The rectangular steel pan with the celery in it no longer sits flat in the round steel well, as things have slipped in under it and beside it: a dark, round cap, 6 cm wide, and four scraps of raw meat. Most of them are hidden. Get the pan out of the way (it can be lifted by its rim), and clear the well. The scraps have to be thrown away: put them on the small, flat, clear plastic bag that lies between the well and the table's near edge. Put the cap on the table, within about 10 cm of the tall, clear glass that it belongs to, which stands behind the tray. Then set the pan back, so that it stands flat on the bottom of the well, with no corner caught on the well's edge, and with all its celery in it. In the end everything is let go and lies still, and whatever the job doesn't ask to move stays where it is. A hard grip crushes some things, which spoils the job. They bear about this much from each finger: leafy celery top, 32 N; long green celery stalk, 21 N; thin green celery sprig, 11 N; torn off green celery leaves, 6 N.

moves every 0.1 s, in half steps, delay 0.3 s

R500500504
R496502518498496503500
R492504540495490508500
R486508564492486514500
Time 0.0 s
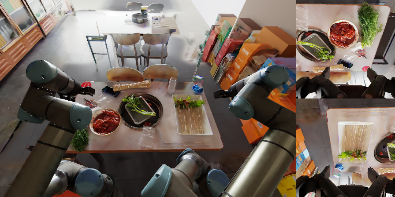C550 R605639373502588547400501503088 L419638376499588548400500498088

R476518584489482517500
R463530604486480519500
R450542622483476520500
R431558636480474521500
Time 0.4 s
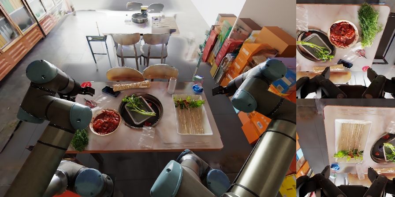C550 R602641383492590543400494495088 L419638376499588548400500498088

R408580643477472521500
R386602645474470519500
R362622642471470517500
R340642631470470514500
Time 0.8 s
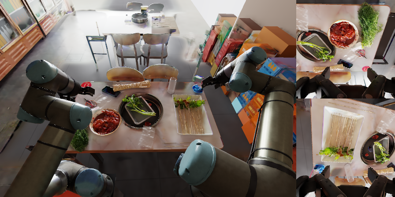C550 R591651407474592529404479481088 L419638376499588548400500498088

R321660612470472514500
R312672590469472511500
R309676564469474509500
R312676541471474505500
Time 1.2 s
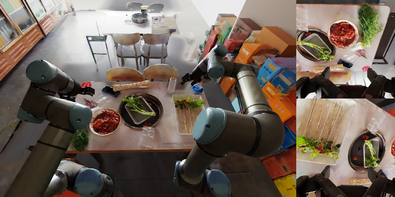C550 R567672429463592508411467470088 L419638376499588548400500498088

R322668516475478503500
R342654500478480501500
R370628489483484501500
R405598486486488500500
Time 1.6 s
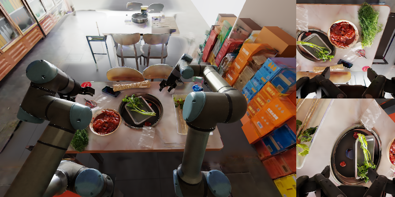C550 R532704440459590484418456463088 L419638376499588548400500498088

R443560490491494499500
R474528496
R494508499
hold
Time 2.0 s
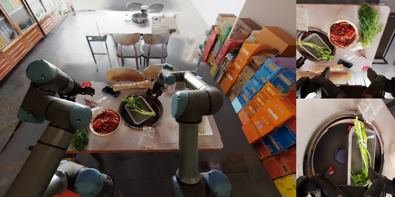C550 R509727438461587470423451460088 L419638376499588548400500498088

hold
hold
R499510494500500500460
R496516488500500500460
R493522484500500500460
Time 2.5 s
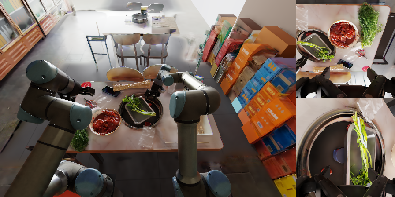C550 R508728438461587470422451460088 L419638376499588548400500498088

R491520485502500501465
R491520487502500501481
R490518489500500500487
R489520491
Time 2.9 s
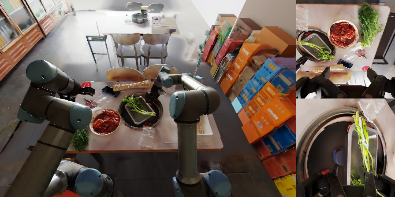C550 R507731436461587470422451460050 L419638376499588548400500498088

R487524490
R489526491
R489524491
R489524491
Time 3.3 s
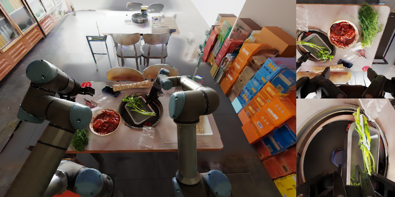C550 R506735434461587470422451460034 L419638376499588548400500498088

R487524490
R492516495499500502466
R495508497499500502466
R498502499500500500467
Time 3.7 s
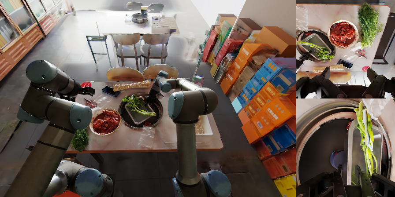C550 R504738433461587470422451460034 L419638376499588548400500498088

R502502501500500500484
R502502501500500500489
R501500498500500500489
R501500498500500500489
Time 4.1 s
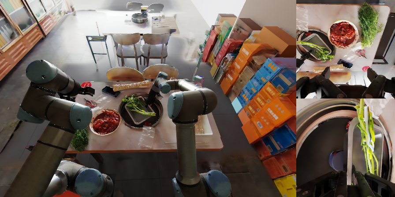C550 R503740432461587470423451460011 L419638376499588548400500498088

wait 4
R500484500
R500468500
R500450500500500504490
R499444502498500511490
R496432502497500524490
R496422502493500533490
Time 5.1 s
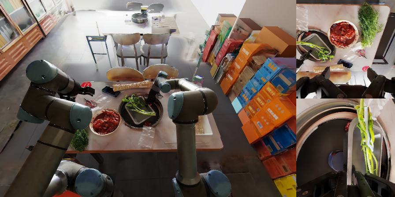C550 R503736432461587469423451460011 L419638376499588548400500498088

R502414497495502535490
R510414492495502530490
R523418482498504518490
R533424473499504509490
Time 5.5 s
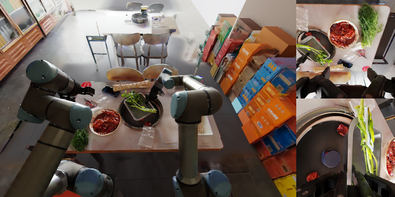C550 R503726431448579467431439462011 L419638376499588548400500498088

R539428468500506500490
R542430467500506500490
R542432467500508500490
R543432468502508501490
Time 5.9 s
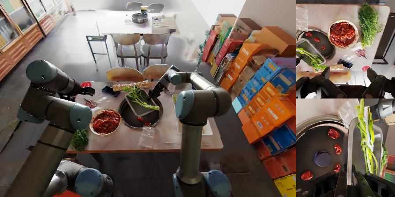C550 R507712428440572467437431465011 L419638376499588548400500498088

R527456479
R510478492
hold
hold
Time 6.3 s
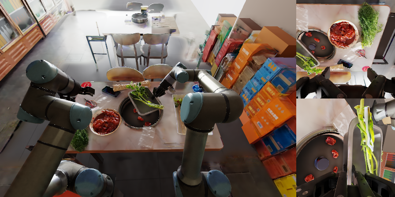C550 R515700422438573469435431467011 L419638376499588548400500498088

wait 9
R521500504
R575500512501506498490
R652502517502512497490
R723504509500518496490
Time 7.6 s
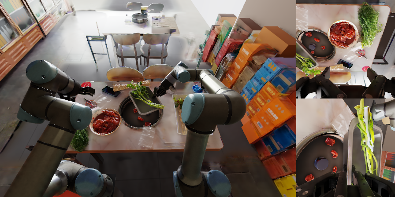C550 R515698421438572470435431468011 L419638376499588548400500498088

R771504490500520496490
R795502462499524497490
R795500432499524497490
R776498406498524499490
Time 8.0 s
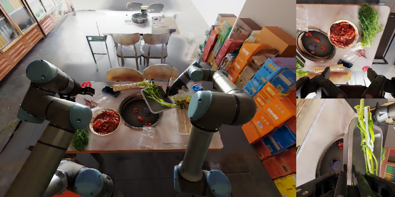C550 R551698423437574477431433473011 L419638376499588548400500498088

R740496391500522500490
R695496388499520502490
R643496403499514502490
R586498434499508502490
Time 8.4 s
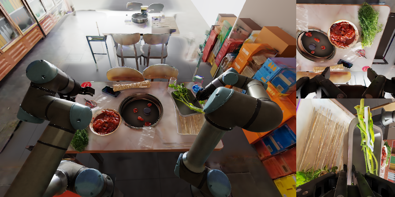C550 R597698411435575485427433483011 L419638376499588548400500498088

R536500468
R506502490
R499502497
hold
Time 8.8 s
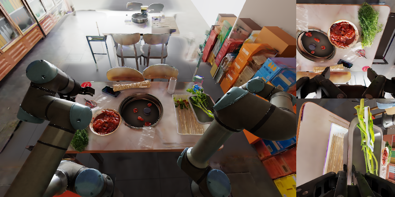C550 R621697396434574491427433489011 L419638376499588548400500498088

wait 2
L504500505
L513504520497502501500
L530508547494506501500
L547516572492510502500
L565526592489512503500
L580540609486514503500
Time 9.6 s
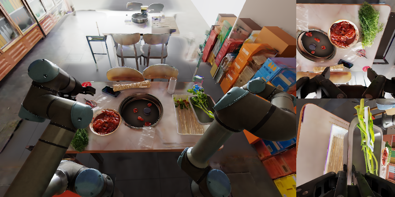C550 R621697395433574491427433489011 L421639379500588547400500500088

L596554626483516504500
L611572635482518503500
L624594641481520504500
L634616640481522504500
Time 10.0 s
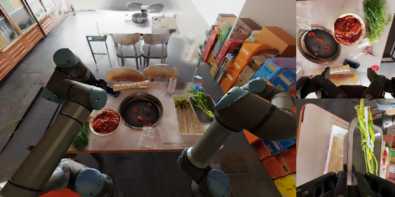C550 R621697395433574491427433489011 L433644395501591541400498507088

L642638636481522504500
L645658626479522503500
L647676613478520505500
L643690596480520506500
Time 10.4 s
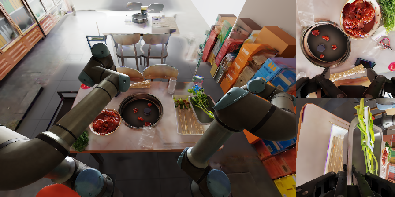C550 R621697395433574491427433490011 L456662421503596529402497520088

L635698578480520506500
L626700560482518506500
L612696544482516506500
L598684528485514505500
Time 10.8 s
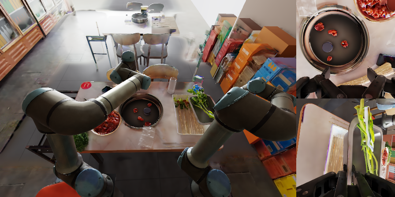C550 R621697395433574491427433490011 L485699442503599514406498535088

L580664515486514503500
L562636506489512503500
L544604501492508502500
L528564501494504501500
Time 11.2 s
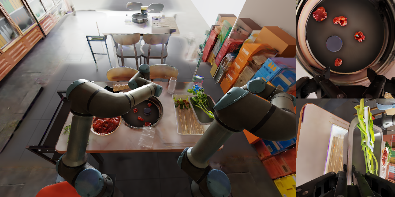C550 R621697395433574491427433490011 L504733449501600504410499544088

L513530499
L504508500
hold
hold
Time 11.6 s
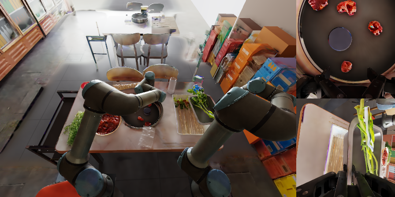C550 R621697395433574491427433490011 L509746449500600500412500547088

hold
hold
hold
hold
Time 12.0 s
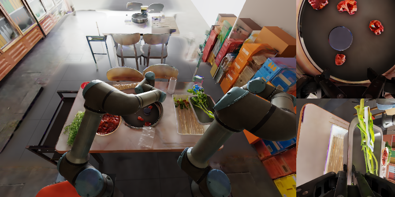C550 R621697395433574491427433490011 L510747449500600499412500547088

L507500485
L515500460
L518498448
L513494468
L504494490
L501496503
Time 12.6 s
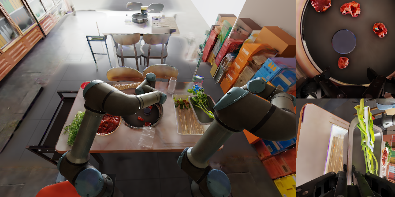C550 R621697395433574491427433490011 L512747443500600499412500547088

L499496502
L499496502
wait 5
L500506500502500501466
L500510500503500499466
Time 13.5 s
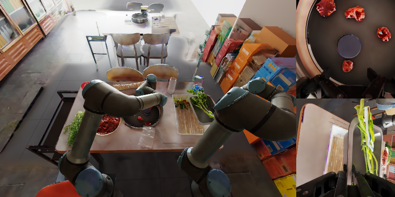C550 R621697395433574491427433490011 L512747442500600499412500547088

L503522499503500499467
L503530499500500500483
L501526498
L499526497
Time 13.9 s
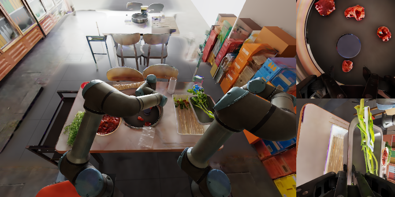C550 R621697395433574491427433490011 L512748442500600501412500547063

L500528500
L501532498
L501522498500500500460
L499514497500500500460
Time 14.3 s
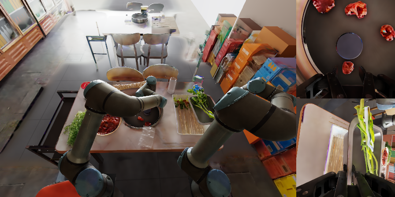C550 R621697395433574491427433490011 L512752442500600501412500547054

L499508497500500500460
L499506497499500502463
L500506500499500502475
L500506500499500502476
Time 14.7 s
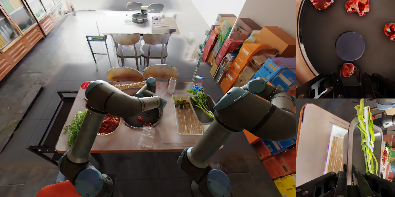C550 R621697395433574491427433490011 L512754442501600501412500547031

L499468497500500500476
L500430496
L495404466
L490410440
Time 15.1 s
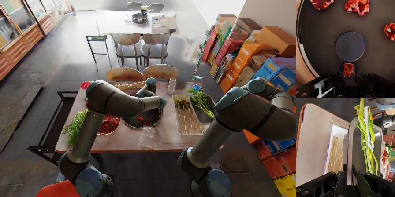C550 R621697395433574491427433490011 L512755442500600501412500547024

L486416416
L486420413500502500490
L486422409
L486422409
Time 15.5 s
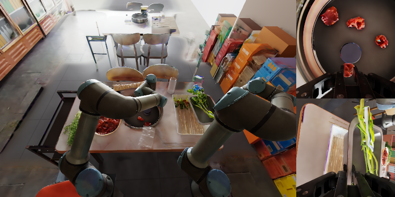C550 R621697395433574491427433490011 L510738433500600501412500547024

L491450443
L498476477
hold
hold
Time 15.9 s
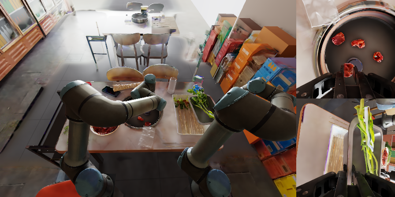C550 R621697395433574491427433490011 L508725417500600501412500548023

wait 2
L501502487
L501506449
L500510401
L494512359500502500490
L484518337
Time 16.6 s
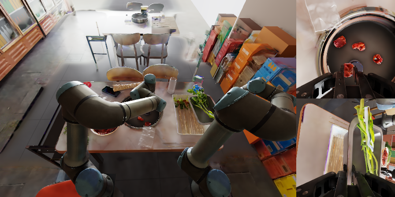C550 R621697395433574491427433490011 L508726414500600500412500547023

L470522333
L463526347
L461524377
L472516421
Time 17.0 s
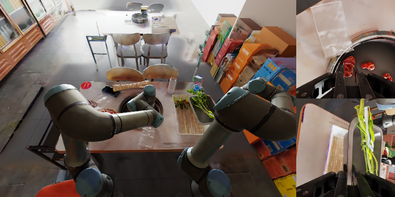C550 R621697395433574491427433490011 L506729386499600500412500548023

L486506465
L497500493
hold
hold
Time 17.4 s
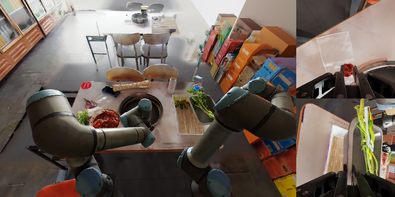C550 R621697395433574491427433490011 L500732370500600500412500548023

hold
L500510500498502499490
L500524500
L498528499
L498528499
L498528499
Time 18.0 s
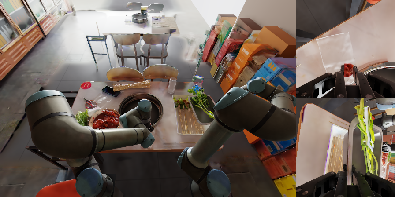C550 R621697395433574491427433490011 L500734370500600500413500549023

L498526499
L498516499500500500515
L498508499500500500515
L498504499500500500515
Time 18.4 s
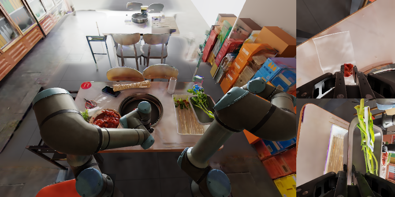C550 R621697395433574491427433490011 L500738370500600500413500549023

L498502499499500502509
L499474502
L498446503
L493424526501492498519
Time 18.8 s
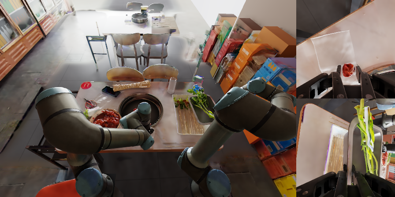C550 R621697395433574491427433490011 L500739370500600500413500549038

L485428547501484498519
L478432566500476500519
L475436570500474500506
L486460545500484500500
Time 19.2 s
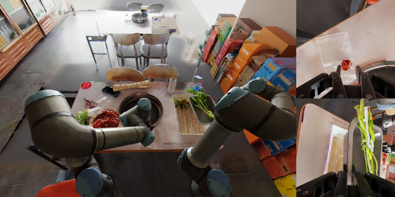C550 R621697395433574491427433490011 L499728374500600500411500545051

L493484519500494500500
hold
hold
hold
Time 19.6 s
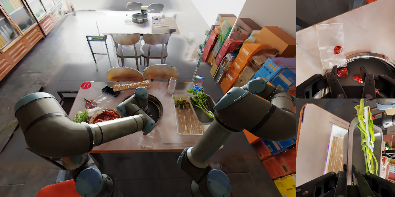C550 R621697395433574491427433490011 L496720383500600500406500535057

L501506522500496500500
L494526581500486500500
L480558657500472500500
L452594713500464500500
L421620724500462500500
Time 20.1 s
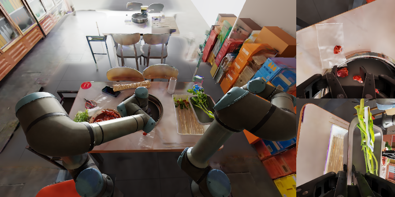C550 R621697395433574491427433490011 L496722387500600500406500533057

L407622694500466500500
L424592629500476500500
L461546558500488500500
L489512514
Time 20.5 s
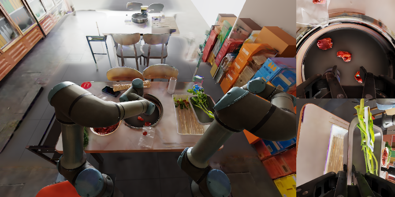C550 R621697395433574491427433490011 L486738421500600500401500513057

hold
hold
hold
L500512500500500500509
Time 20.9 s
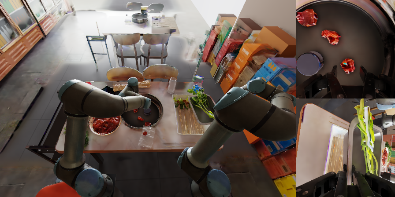C550 R621697395433574491427433490011 L479747433500600500400500505057

L499524497499500502509
L499536497499502502509
L499524497
L500524500
L501526498
L499534497
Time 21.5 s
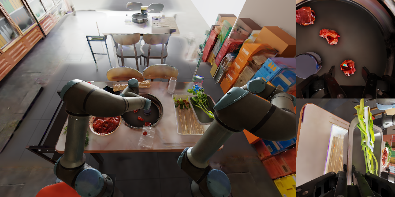C550 R621697395433574491427433490011 L479750433500600500400500505066

L499522497500500500460
L498512499500500500460
L500504500500500500460
L500504500500500500460
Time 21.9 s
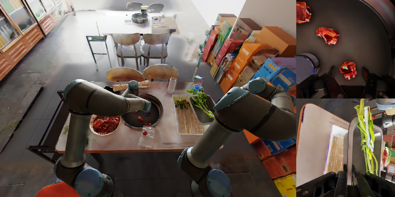C550 R621697395433574491427433490011 L479755433500600500400500506066

L499502497500500500463
L499502497500500500464
L499466497500500500464
L500430496
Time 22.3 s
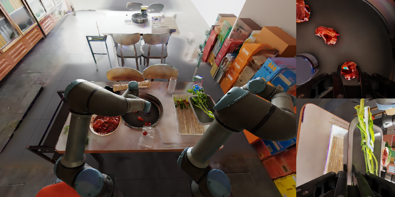C550 R621697395433574491427433490011 L479755433500600500400500506036

L508406468500500500465
L517410440500500500472
L522418415500502500474
L522422412500502500474
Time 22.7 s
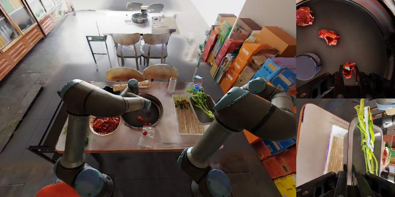C550 R621697395433574491427433490011 L479746432500600500400500506026

L523424411500502500474
L522422412
L513450445
L505478477
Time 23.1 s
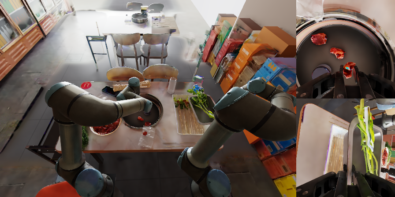C550 R621697395433574491427433490011 L482733418500600500400500507026

hold
hold
L514502473500502500490
L547506409
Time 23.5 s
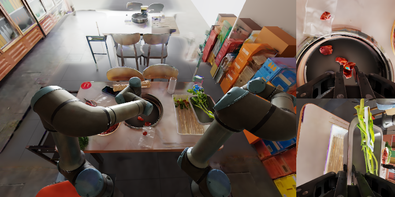C550 R621697395433574491427433490011 L485725409500600500400500507026

L578508330500504500490
L579516271501504498490
L554524258501506498490
L523528290
L504520361
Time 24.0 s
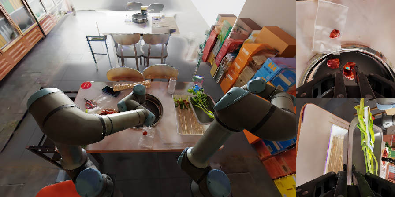C550 R621697395433574491427433490011 L493727389499600499400499508026

L497510437
L500502486
hold
hold
